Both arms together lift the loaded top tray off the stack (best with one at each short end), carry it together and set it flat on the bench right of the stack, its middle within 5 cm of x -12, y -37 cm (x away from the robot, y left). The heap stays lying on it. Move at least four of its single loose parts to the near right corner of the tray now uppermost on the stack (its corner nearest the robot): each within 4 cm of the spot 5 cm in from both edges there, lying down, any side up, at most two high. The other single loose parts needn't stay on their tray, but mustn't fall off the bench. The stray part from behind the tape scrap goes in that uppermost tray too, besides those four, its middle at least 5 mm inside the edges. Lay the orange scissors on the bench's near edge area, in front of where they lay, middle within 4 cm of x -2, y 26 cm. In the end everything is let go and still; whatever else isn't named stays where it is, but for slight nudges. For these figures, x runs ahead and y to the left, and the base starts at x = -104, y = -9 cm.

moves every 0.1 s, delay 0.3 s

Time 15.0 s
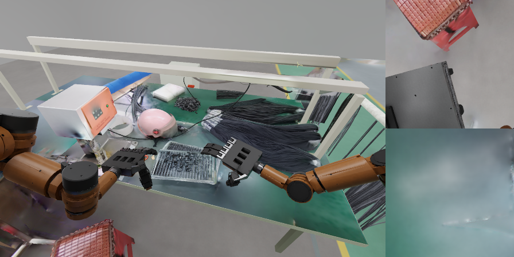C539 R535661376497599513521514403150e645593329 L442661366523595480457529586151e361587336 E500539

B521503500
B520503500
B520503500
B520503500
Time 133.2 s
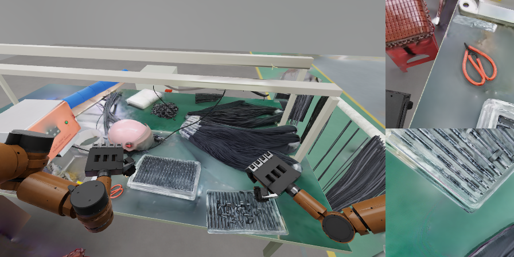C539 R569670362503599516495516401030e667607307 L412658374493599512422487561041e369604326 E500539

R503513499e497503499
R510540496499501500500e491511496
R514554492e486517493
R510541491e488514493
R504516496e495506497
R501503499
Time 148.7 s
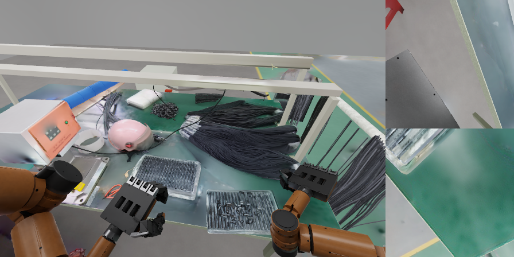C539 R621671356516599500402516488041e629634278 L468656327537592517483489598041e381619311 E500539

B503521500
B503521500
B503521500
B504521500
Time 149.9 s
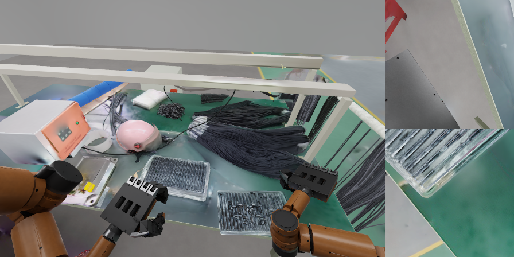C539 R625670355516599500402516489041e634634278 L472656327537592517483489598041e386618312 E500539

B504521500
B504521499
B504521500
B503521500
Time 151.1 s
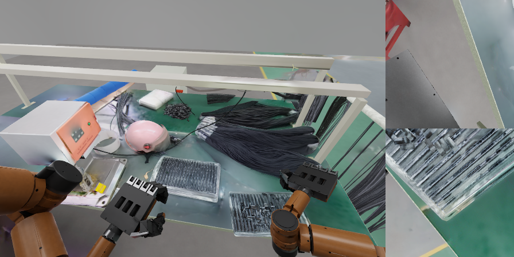C539 R618672353516599500402516490041e626635276 L465657326537592516484489598041e378620312 E500539

B503521500
B503521500
B503521499
B503521499
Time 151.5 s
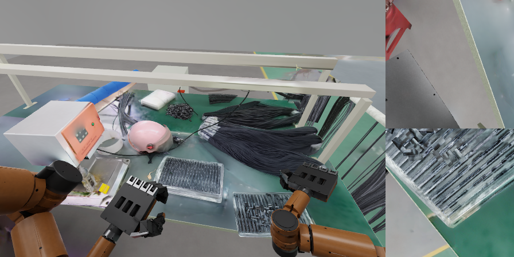C539 R624670354516599500402516488041e633634276 L471656324536592517482489598041e385618308 E500539

B503521500
B503521500
B504521500
B504521500
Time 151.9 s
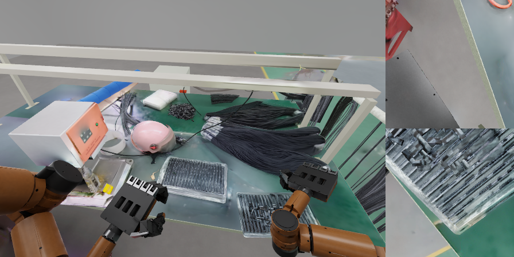C539 R623670353516599500402516489041e631633275 L470656325537592517483489598041e383618309 E500539

B504521499
B503521499
B503521500
B503521500
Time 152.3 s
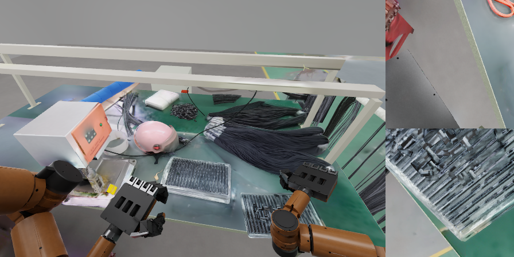C539 R624671355516599500402516488041e633634277 L471656325536592517482489598041e384619309 E500539

B503521500
B503516500
B503511500
B502507501
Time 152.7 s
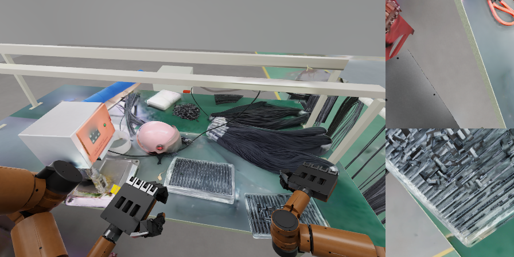C539 R625671357516599500402516489041e633634279 L471656328537592517483489598041e385619313 E500539

hold
hold
hold
hold
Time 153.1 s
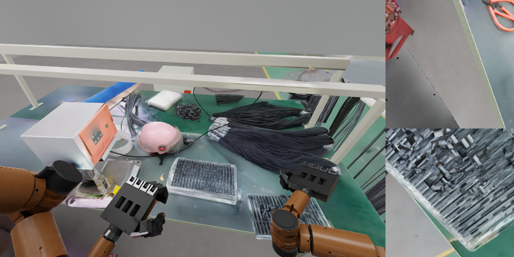C539 R626672353516599500402516488041e634635276 L472657325537592517483489598041e386620309 E500539

R500502500500501500500e497500501
R499510501500503500500e491501502
R499518502500505501500e484501503
R499523501500507501500e480500504
R500526499500508500500e477500505
R500525497500507499500e477499505
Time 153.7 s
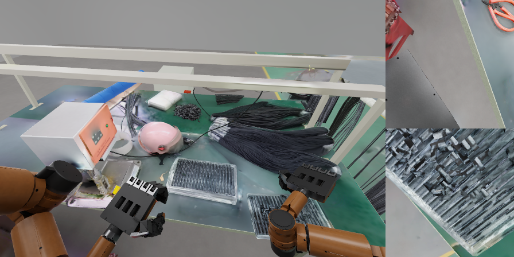C539 R621675352516599499402516492041e627636275 L468659325537592516484489598041e381621311 E500539

R500522496500507499500e479498504
R500516496499506500500e483498503
R500509497e491499501
R500503499e497500500
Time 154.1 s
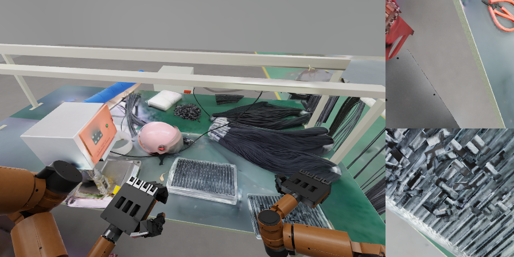C539 R621688352515599498401515505041e617636277 L468659325537592516484489598041e381621311 E500539

hold
hold
hold
hold
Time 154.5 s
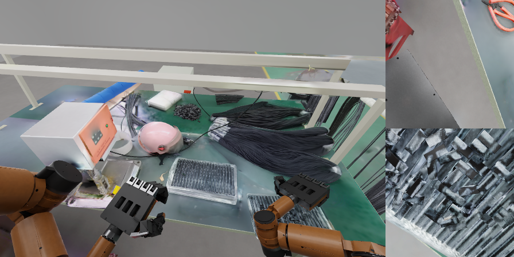C539 R621691351515599497402515508041e613636277 L468659325537592516484489598041e381621311 E500539

R500501499
R500502499501500499500
R499502499
R499502499
hold
R500502500
R500503500
R500502500e502498506
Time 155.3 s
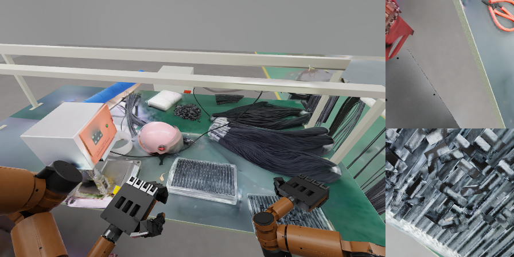C539 R621692350516599497402516508041e612636277 L468659325537592516484489598041e381621311 E500539

R500502500e502498507
hold
R500501500
R500502500
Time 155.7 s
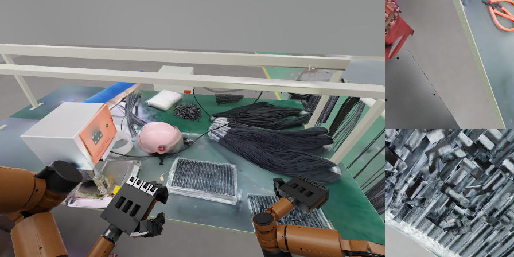C539 R621693350516599497402516509041e612636278 L468659325537592516484489598041e381621311 E500539

R500502500
R500500500
hold
hold
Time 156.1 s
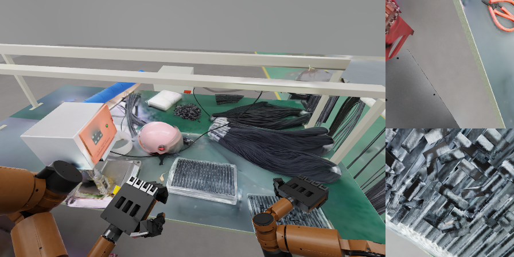C539 R621693350516599498402516508041e612635279 L468659325537592516484489598041e381621311 E500539

hold
R504501500
R507501499
R505501499
R502501500
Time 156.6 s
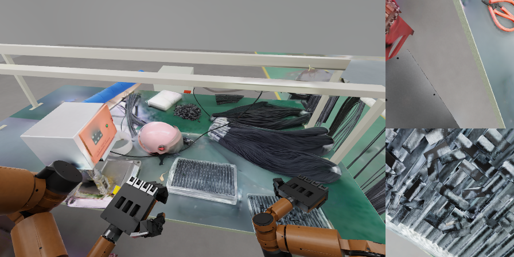C539 R621693350516599497402516508041e612636279 L468659325537592516484489598041e381621311 E500539

R501501500499500500495
R501502500499500500495
R500502500500500500495
R500502500500500500495
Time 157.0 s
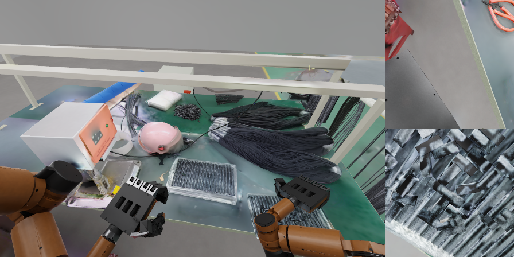C539 R623694350516599497402516508039e614636278 L468659325537592516484489598041e381621311 E500539

R500501500500501500495e502499505
R500500500500501500495e503499505
hold
hold
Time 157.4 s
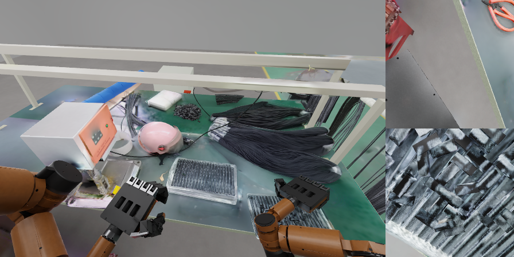C539 R623695350516599497402516509029e614636278 L468659325537592516484489598041e381621311 E500539

R500497499
R500494499
R500492500
R500490501
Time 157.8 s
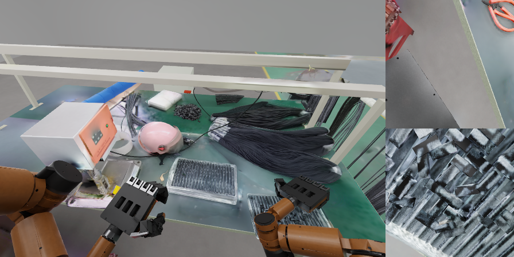C539 R623694350516599497402516509026e614635280 L468659325537592516484489598041e381621311 E500539

R497484505
R494478508
R490480513
R488483517
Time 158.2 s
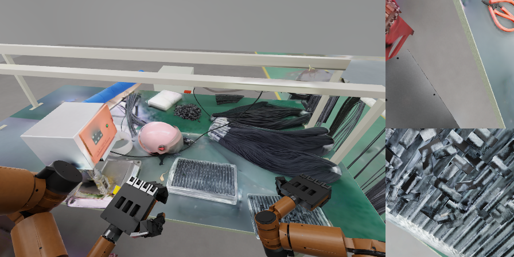C539 R623690350516599496402516509026e615635280 L468659325537592516484489598041e381621311 E500539

R492490510
R498498502
hold
hold
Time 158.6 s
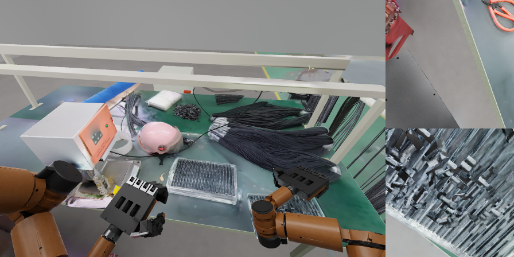C539 R619682356516599497402516509026e614634285 L468659325537592516484489598041e381621311 E500539

hold
hold
hold
hold
hold
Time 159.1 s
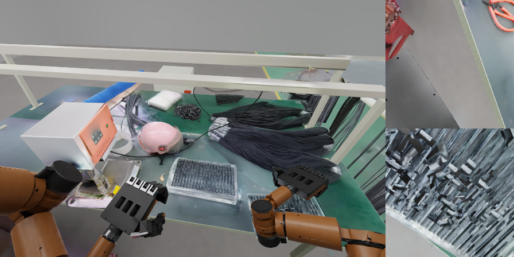C539 R619682356516599497402516509026e614634285 L468659325537592516484489598041e381621311 E500539

hold
R501503498500501500515
R502507495500502501515
R503507495500503501500
R503506495
R502506495500502500500
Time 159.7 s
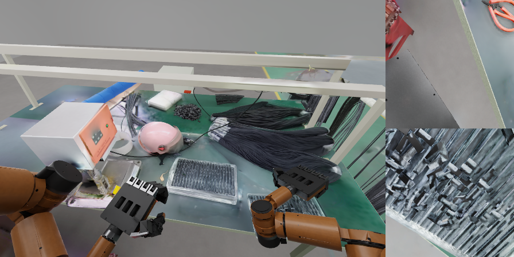C539 R619683355515599497402516510039e614634285 L468659325537592516484489598041e381621311 E500539

R502506496
R501504497500502500500
R502504497
R502504497500502500500
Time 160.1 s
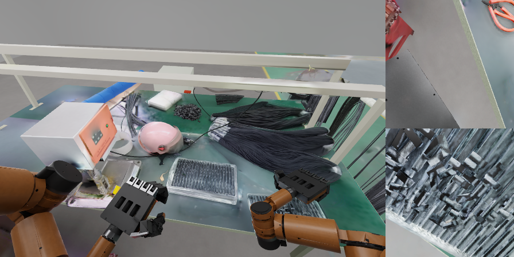C539 R620685353515599497402515514041e613634284 L468659325537592516484489598041e381621311 E500539

R501503497
R500503498
R501503498500501500500
R501503498
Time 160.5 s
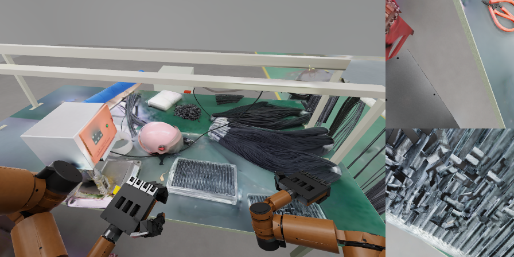C539 R621687352515599496403515516041e611634284 L468659325537592516484489598041e381621311 E500539

R501502498
R501502498499501500500
R501502498e499498505
R500501499
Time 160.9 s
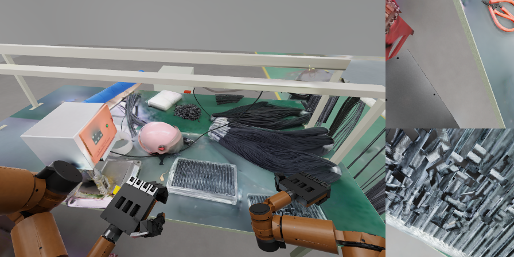C539 R621688351515599496403515517041e611634284 L468659325537592516484489598041e381621311 E500539

R501501500501501500500
R501502499
R500502498
R501502498499501500500
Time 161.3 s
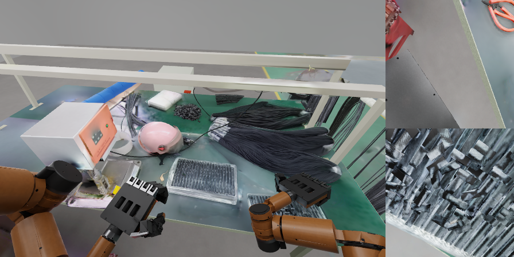C539 R622689351514599496403515519041e611634284 L468659325537592516484489598041e381621311 E500539

R501502499
R500502499
R501502498
R501501499500501500500
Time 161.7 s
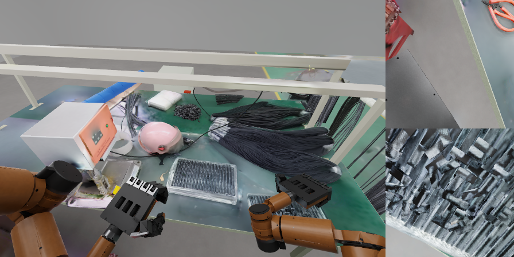C539 R622690350514599495403515520041e610634284 L468659325537592516484489598041e381621311 E500539

hold
hold
hold
hold
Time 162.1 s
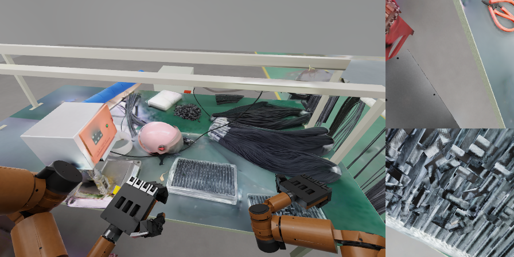C539 R623691350514599495403515521041e610634284 L468659325537592516484489598041e381621311 E500539

R500502499
R500504499500500499500
R500505500
R499504500
R500503499
R500503500
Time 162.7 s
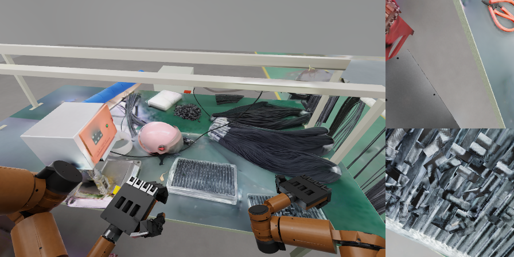C539 R623692349515599495403516521041e609634284 L468659325537592516484489598041e381621311 E500539

hold
R501500500
R502500499
R502501499
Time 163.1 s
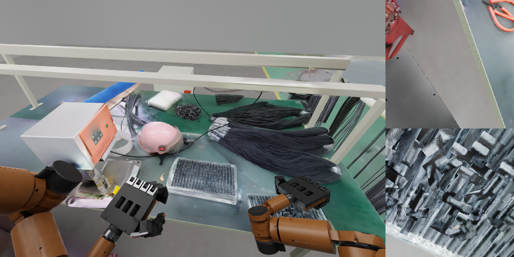C539 R623693349515599495403516521041e608633284 L468659325537592516484489598041e381621311 E500539

R503501500
R503501500e504499505
R502501499e504498505
R502499500
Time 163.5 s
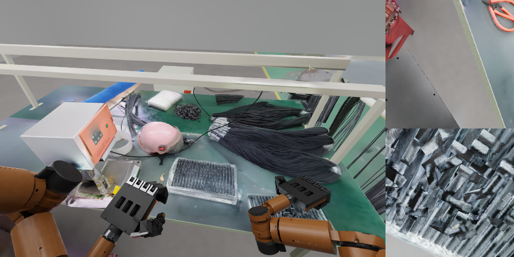C539 R623693349515599495403516521041e608634284 L468659325537592516484489598041e381621311 E500539

R502500500
hold
R501502500500500500495
R500503500500500500495
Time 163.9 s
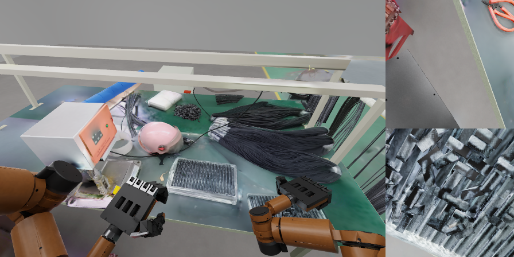C539 R624693349515599495403516521041e610633285 L468659325537592516484489598041e381621311 E500539

R500501500500500499495
R500501500500500500495
R500502500500500500495
R500501500500500500495
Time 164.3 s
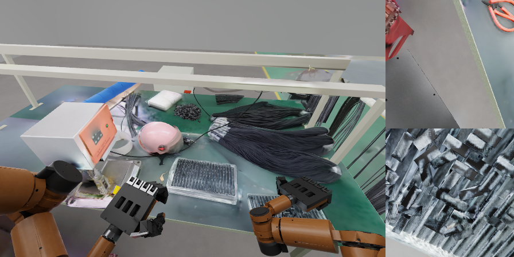C539 R624694349515599495404516521034e610633285 L468659325537592516484489598041e381621311 E500539

hold
hold
hold
hold
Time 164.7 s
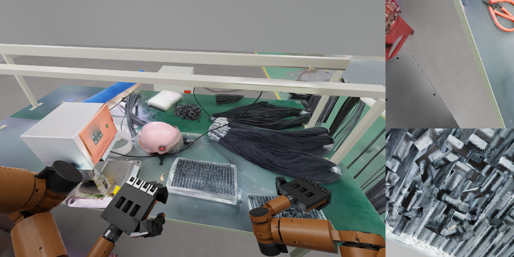C539 R624695349515599495403516521026e609633285 L468659325537592516484489598041e381621311 E500539

hold
hold
hold
R500501500
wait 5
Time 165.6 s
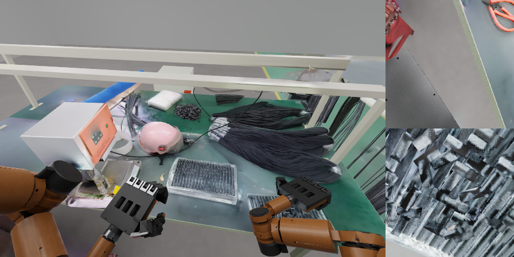C539 R624695349515599495403516521026e609633285 L468659325537592516484489598041e381621311 E500539

hold
hold
hold
hold
R500500500500500500495
R500500500500500500495
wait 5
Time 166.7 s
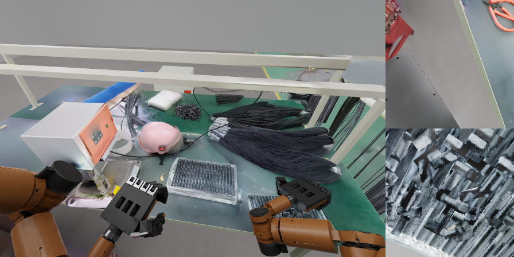C539 R624695349515599495404516521021e609633285 L468659325537592516484489598041e381621311 E500539

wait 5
R501497500
R501494500
R500491500
R500489500
R498483505500495500500
R494477510500489500500
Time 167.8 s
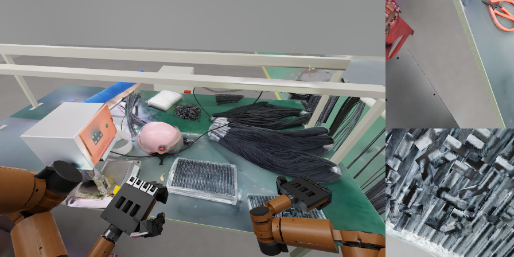C539 R624693349515599495403516521021e611634285 L468659325537592516484489598041e381621311 E500539

R494483510501486500500
R495490509501485500500
R498495505500490500500
R500499503500496500500
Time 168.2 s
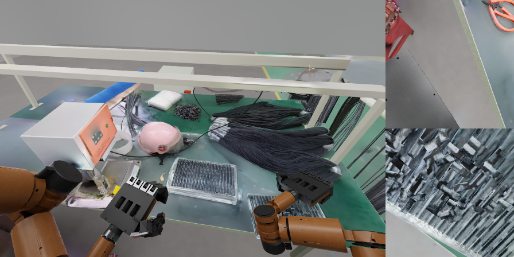C539 R622685352516599497402516510021e618634285 L468659325537592516484489598041e381621311 E500539

R499499502500497500500
R499498502
R499499502500498500500e501502493
R499499502500497500500e501502491
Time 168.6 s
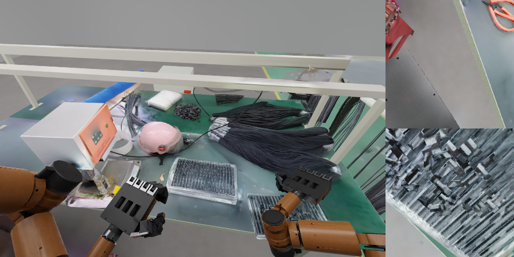C539 R621683354516599499401516497021e625634284 L468659325537592516484489598041e381621311 E500539

R500500500
R499499501500498500500
R499499502
R499499502500498500500
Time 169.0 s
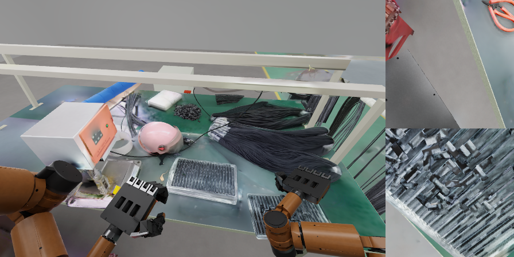C539 R621682355516599500401516493021e627635282 L468659325537592516484489598041e381621311 E500539

R499499502500497500500
R500499501
R499499501500498500500
Re501502493
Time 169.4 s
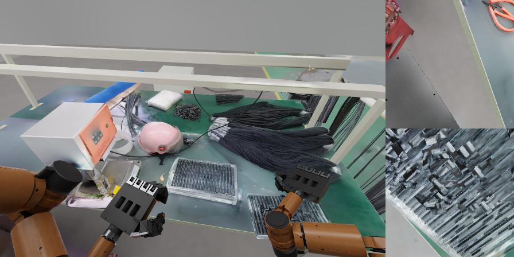C539 R620682355516599500402516491021e628635282 L468659325537592516484489598041e381621311 E500539

Re499502493
hold
hold
hold
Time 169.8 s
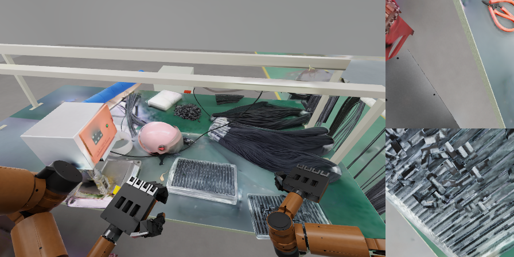C539 R620681356516599501402516488021e629635280 L468659325537592516484489598041e381621311 E500539

hold
hold
hold
hold
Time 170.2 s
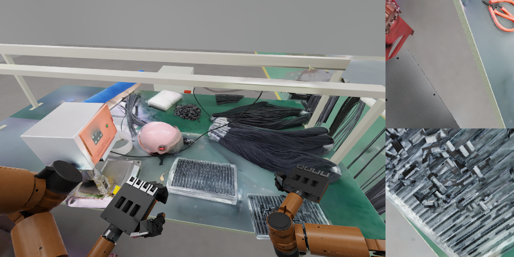C539 R620682356516599500402516488021e628635280 L468659325537592516484489598041e381621311 E500539

R501504497500506500519
R502507494500511500519
R501506494501509500505
R501505495501509501500
R501506495500509501500
R500505495500508500500
